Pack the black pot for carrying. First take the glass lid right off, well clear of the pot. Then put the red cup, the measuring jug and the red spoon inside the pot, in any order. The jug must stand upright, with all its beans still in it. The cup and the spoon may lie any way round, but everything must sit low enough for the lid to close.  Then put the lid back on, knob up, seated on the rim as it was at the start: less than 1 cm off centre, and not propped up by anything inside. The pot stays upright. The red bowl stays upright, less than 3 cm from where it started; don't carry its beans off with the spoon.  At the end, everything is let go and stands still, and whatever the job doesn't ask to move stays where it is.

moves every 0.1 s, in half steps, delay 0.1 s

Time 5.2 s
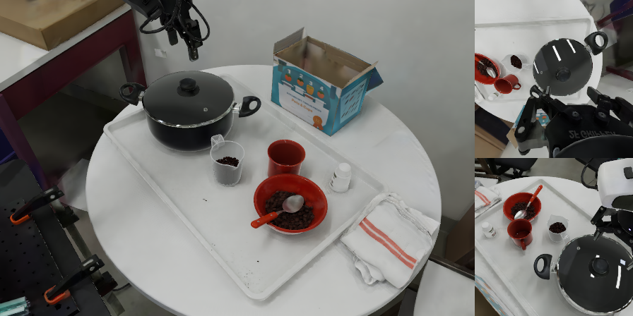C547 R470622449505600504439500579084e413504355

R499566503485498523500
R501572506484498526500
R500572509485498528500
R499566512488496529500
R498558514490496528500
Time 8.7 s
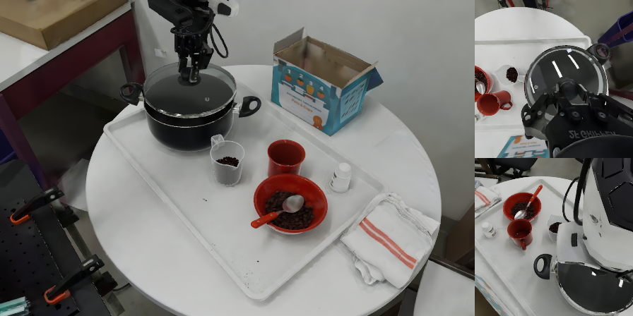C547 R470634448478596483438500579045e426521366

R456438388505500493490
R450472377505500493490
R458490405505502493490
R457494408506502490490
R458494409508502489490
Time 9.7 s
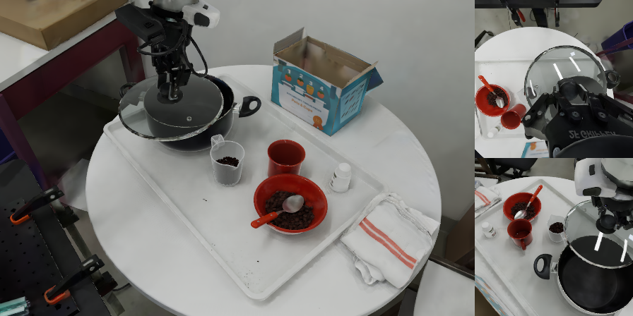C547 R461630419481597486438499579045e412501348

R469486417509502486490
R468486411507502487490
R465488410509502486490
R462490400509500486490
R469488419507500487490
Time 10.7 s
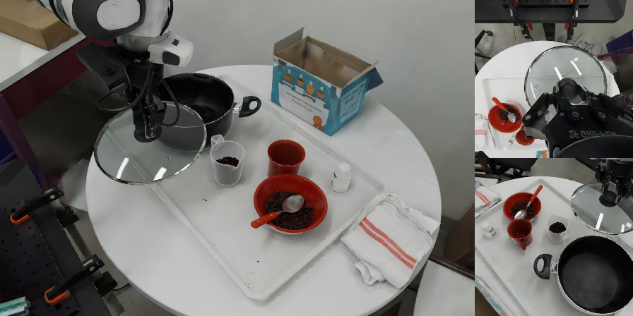C547 R452634393486599491438498579045e398492335

R471510418509500486490
R470522412509500486490
R477514429507502487490
R481528442505502488490
R487544457505500488490
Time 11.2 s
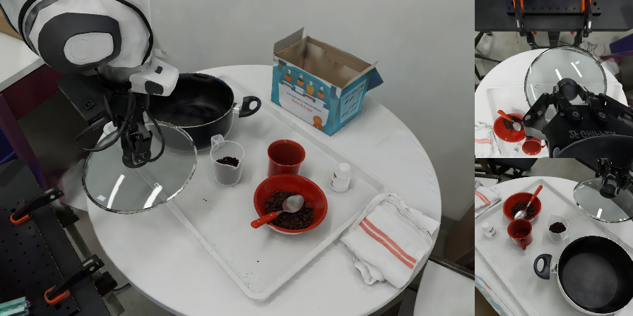C547 R448640380488599494439498579045e395491332

R490560463505500488490
R493576470504498491490
R497580477503498492490
R500574487503500492490
R502560495502502495490
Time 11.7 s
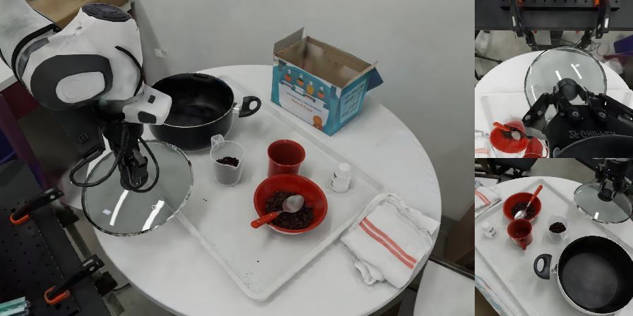C547 R446653375491599495438498578045e403493335

R502546499502502495490
R505534504503502494490
R506524508503502492490
R503518510503502494490
R500510509503502494490
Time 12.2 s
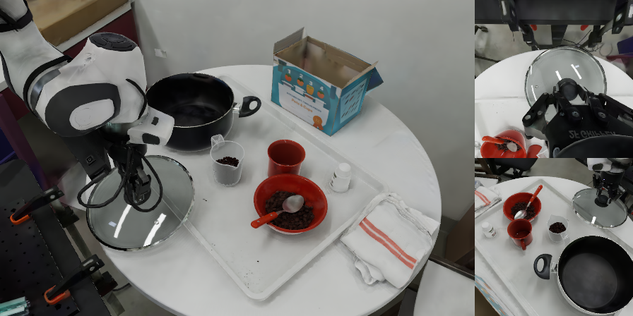C547 R446662373491599494438498578045e412498340

R497508513503502494490
R497508511503502494490
R497510511503502494490
R497508511503502494490
R497504511503502494490
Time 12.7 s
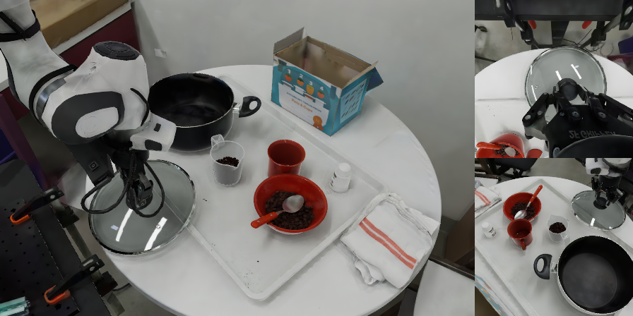C547 R447665373490599494438498578045e415500341

R497498511503502494490
R497496511503502494490
R497496511503502494490
R495496512505500493490
R495496512505500493490
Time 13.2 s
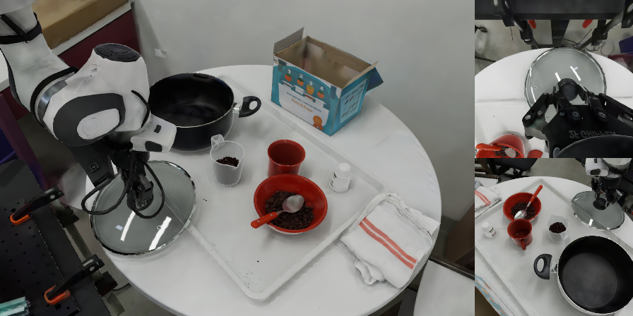C547 R447665374491599494438499578045e416500342

R493496508504502495490
R490498503
R491498500
R490498498
R492498497
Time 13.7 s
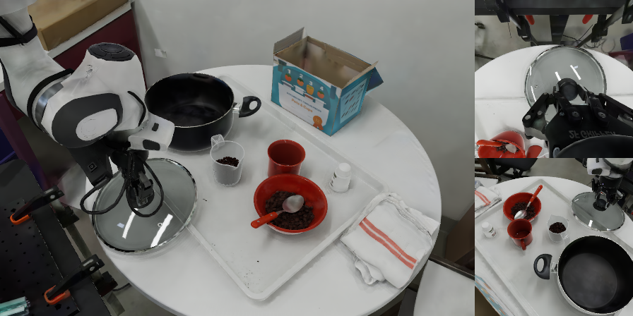C547 R447665375494600497439499579045e416500342

R492498497
R494496497
R495496498
R495496498
R497496499
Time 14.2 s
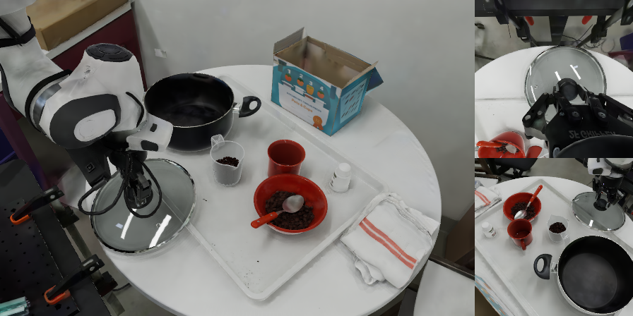C547 R446665375493600497439499579045e416500342

hold
R502496499
R504496500
R504496500
R504496500
R504496500
R504496500499500498517
R504496500499500498517
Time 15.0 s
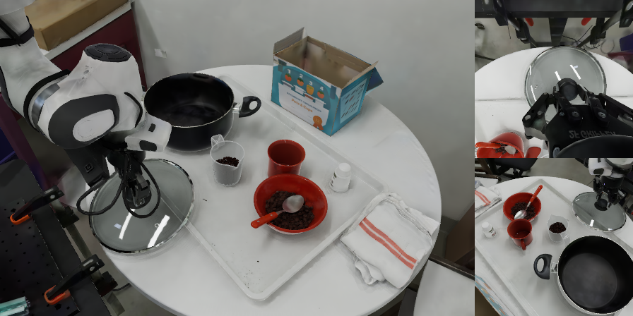C547 R446665375493600496438499579045e415500342

R504496500499500498517
R502498499498500501511
R497504495
R495508494
R494510497
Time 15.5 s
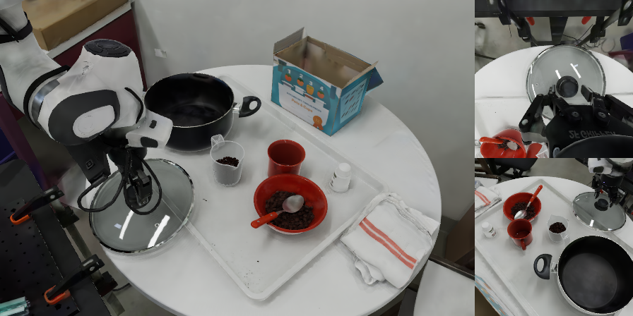C547 R447664375494600496438499579062e414499341

R496510497
R497508499
R498508501
R498508501
R501506502
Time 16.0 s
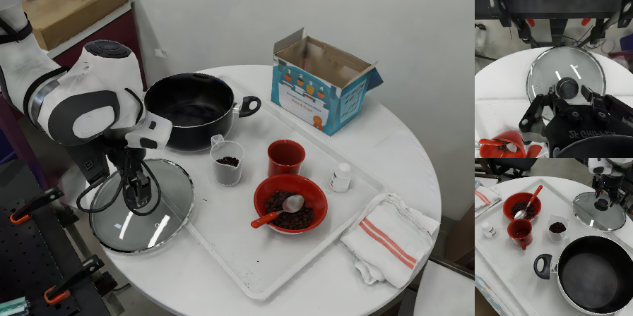C547 R446664374493600496438499579062e414499341

R501484502
R502462504
R503422501
R505384497
R535364484498496501500
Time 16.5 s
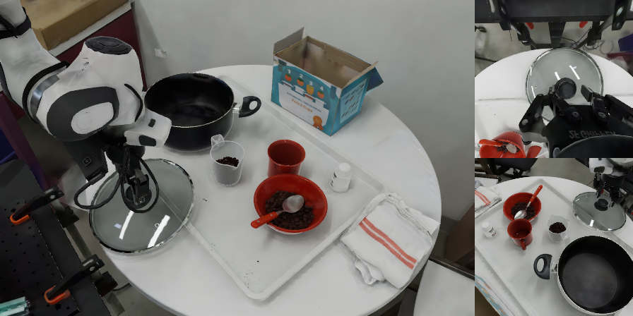C547 R446660376491600495440499580062e410497339

R561358471496492502500
R582396462495490503495
R594436465495490507495
R596474468494492510500
R573496476496492509500
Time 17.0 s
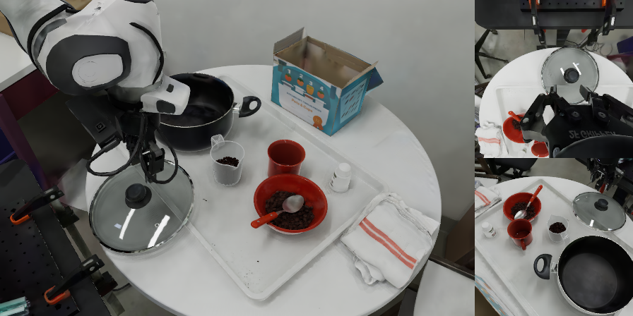C547 R458642371490599491437500578057e400492331

R579510479494492510500
R584516479492490511500
R598516476490488512500
R583514482493490508500
R587514480494490510496
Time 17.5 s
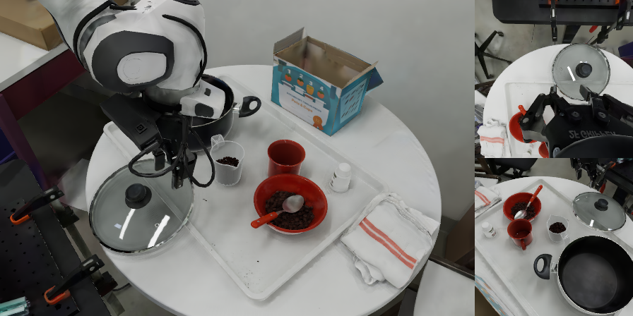C547 R471643367485598486435501576057e408495333

R590516478492490511500
R601514477490488512500
R585512481493490508500
R587514482494490510500
R591514480494490510500
